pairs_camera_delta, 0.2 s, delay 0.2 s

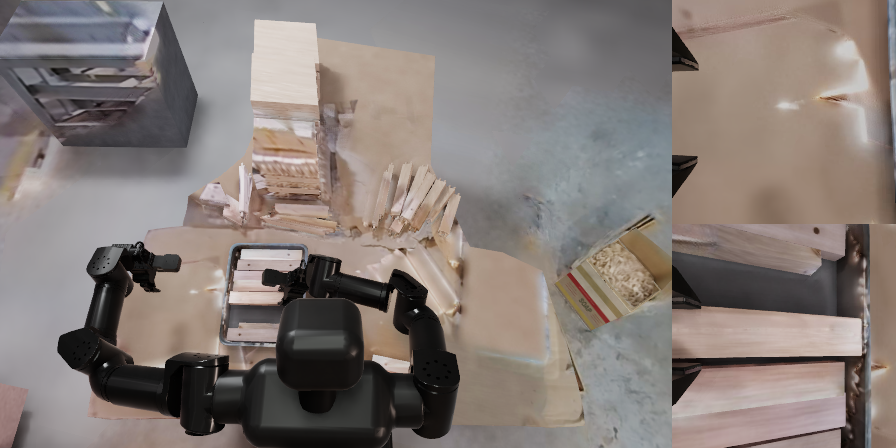R -186 252 1426, -49 42 76, -1 -88 48, 41. L -591 189 1368, 4 49 87, -3 87 -49, 64. Camera 1428, 1 -48 -88

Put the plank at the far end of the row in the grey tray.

R: position x=+0 y=+5 z=+11 rotation rx=-0.2 ry=+0.1 rz=+0.1 grip=-14 | L: position x=+0 y=+0 z=+0 grip=+1
